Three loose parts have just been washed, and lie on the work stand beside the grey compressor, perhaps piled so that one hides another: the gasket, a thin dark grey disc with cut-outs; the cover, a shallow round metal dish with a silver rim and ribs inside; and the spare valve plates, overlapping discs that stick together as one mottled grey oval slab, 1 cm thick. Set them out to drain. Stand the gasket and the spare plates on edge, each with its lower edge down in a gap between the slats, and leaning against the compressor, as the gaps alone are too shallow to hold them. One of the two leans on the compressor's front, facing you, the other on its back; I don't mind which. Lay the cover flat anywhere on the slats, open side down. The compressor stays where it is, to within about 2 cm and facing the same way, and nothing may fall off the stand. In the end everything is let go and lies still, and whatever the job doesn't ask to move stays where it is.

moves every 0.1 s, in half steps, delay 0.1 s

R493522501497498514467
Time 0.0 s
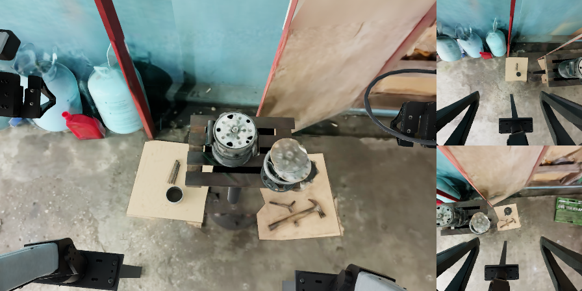C566 R586613310507588547599498490098 L410616327507587549599500487098

R485544499495498531467
R475562501492494546483
R469562504494492551500
R462558512498490553500
R459558515499490554500
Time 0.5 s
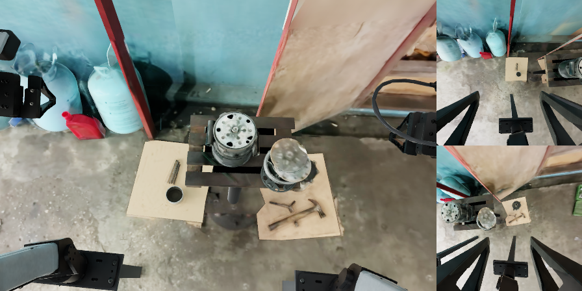C566 R584623308490591541598517488066 L410616327507587549599500487098

R457558514500490556500
R457554514500490556500
R459552515502490557500
R458552512502490557500
R458552512502490557500
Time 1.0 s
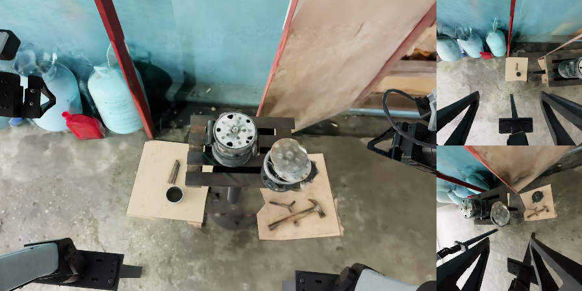C566 R580635309463586536589543488066 L410616327507587549599500487098

R457550509501492559500
R456550511501492559500
R457550509501494559500
R460548508503494555500
R462540508505496552500
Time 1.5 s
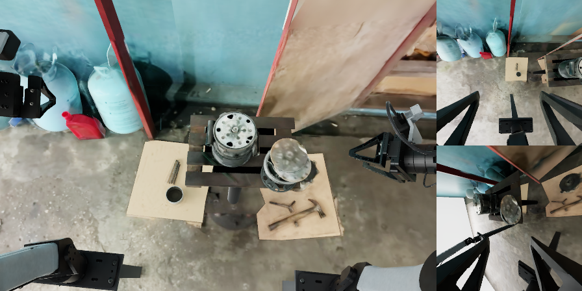C566 R575649310436571529571569488066 L410616327507587549599500487098

R470528507505498543500
R474518507506500537500
R478512507506500532500
R480510503503502529500
R483508502502502526500
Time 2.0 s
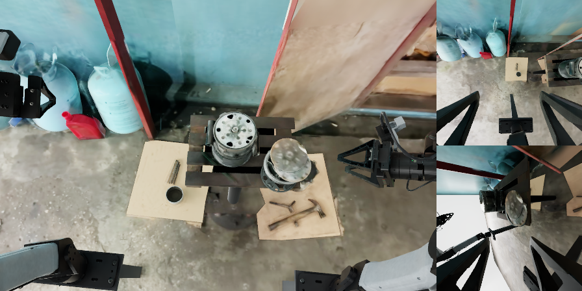C566 R571659311420554526553584488066 L410616327507587549599500487098

R484504501501502523500
R486504502500502522500
R485506499500502522500
R485506499498502521500
R486500497499504520500
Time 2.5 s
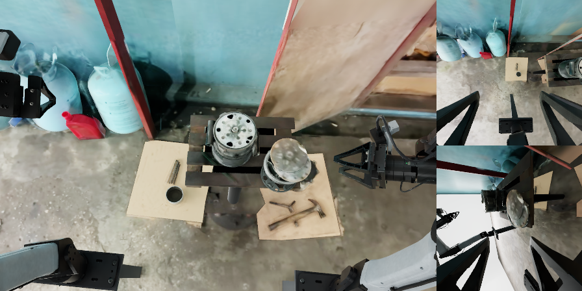C566 R569663311416548525546588489066 L410616327507587549599500487098

R489494499499504515500
R490490497500504513500
R492490498498504512500
R492490498498504512500
R492490498498504512500
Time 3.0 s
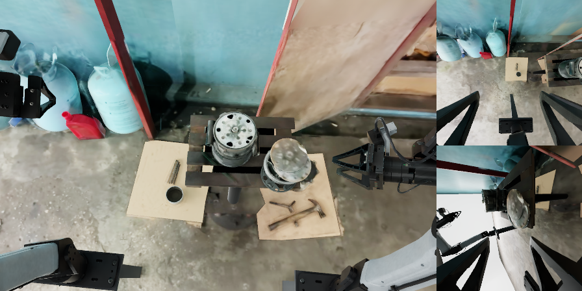C566 R569663311415546525545589490066 L410616327507587549599500487098

R492490498498504512500
R492490498498504512500
R492490498496504512500
R492492498496504512500
R491492495496504512500
R492494494494502511500
R494494495494502511500
R494494495495502509500
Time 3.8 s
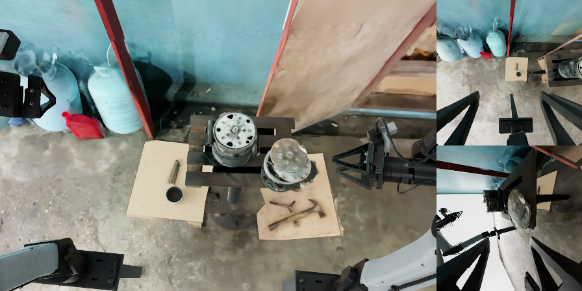C566 R569663311414544526543590490066 L410616327507587549599500487098

R493492496495502509500
R493490496495504509500
R493490496495504509500
R494490495495504509500
R494492495495502509500
R494492495495502509500
R493490496495502509500
R495490497495504509500
R495492497495504509500
R494492495495504509500
R494492495495502509500
R488508498499508520500
R481526502504514531500
R478544504508520540500
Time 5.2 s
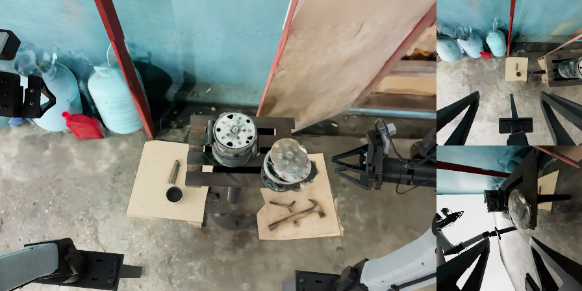C566 R568664311413541527540591490066 L410616327507587549599500487098

R478548511514524543500
R479542519517518533500
R482534522518512523500
R487522520516508513500
R480510517512500508500
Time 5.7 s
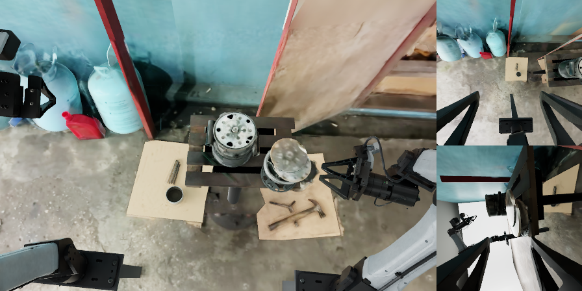C566 R565675311409523536520597489066 L410616327507587549599500487098

R474504511505494507500
R472502510502490505500
R477498510500492504500
R481494510500494504500
R481494510500494504500
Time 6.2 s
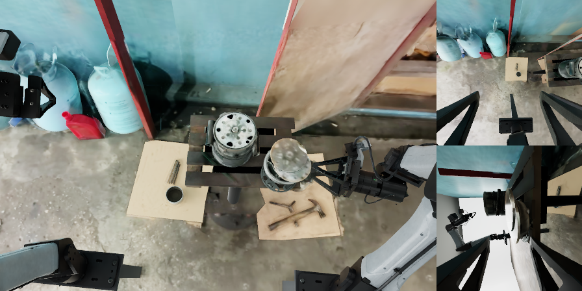C566 R560678313407520532519598495066 L410616327507587549599500487098

R481494510497494505500
R481494510497494505500
R487494507495496506500
R493494505495500506500
R496494503494502508500
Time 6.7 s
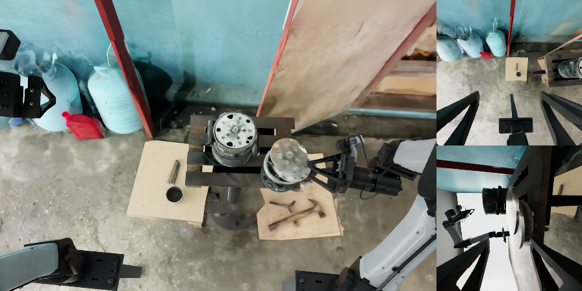C566 R557678314406520528520598498066 L410616327507587549599500487098

R497494501494502508500
R497494501494502508500
R497492501495502506500
R496490503495502506500
R496490503495502506500
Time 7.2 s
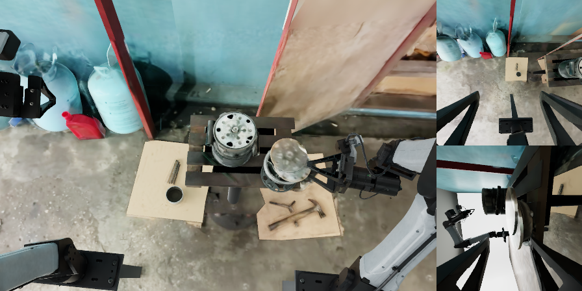C566 R557678314406520527520598497066 L410616327507587549599500487098

R496490503495502506500
R496490503495502506500
R496490503495502506500
R497492501495502506500
R497494501495500504500
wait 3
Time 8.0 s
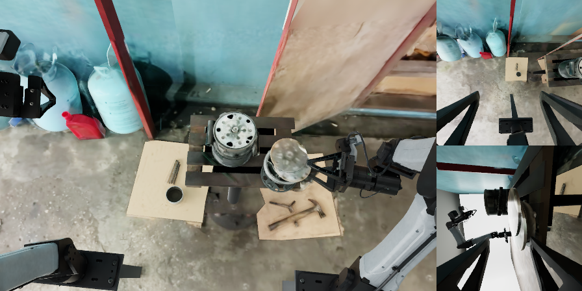C566 R557677315406518528518598496066 L410616327507587549599500487098

hold
hold
hold
hold
hold
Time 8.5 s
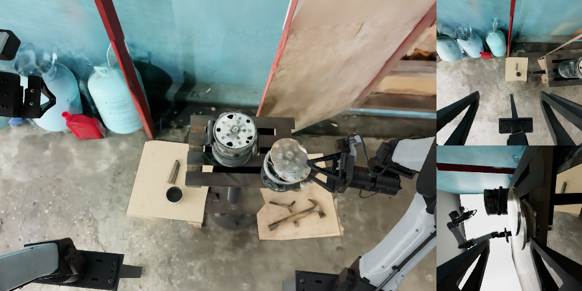C566 R556677314405518527517598495066 L410616327507587549599500487098

R500500500500500500460
R500500500500500500460
R500500500500500500460
R500500500500500500473
R500498500500500500484
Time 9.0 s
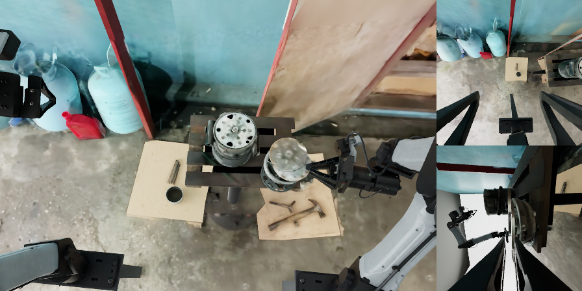C566 R556677314405518527517598495011 L410616327507587549599500487098

R500498500500500500495
R500498500500500500495
R500498500500500500495
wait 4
R503460511
R506422519503498499495
R502414544515490492495
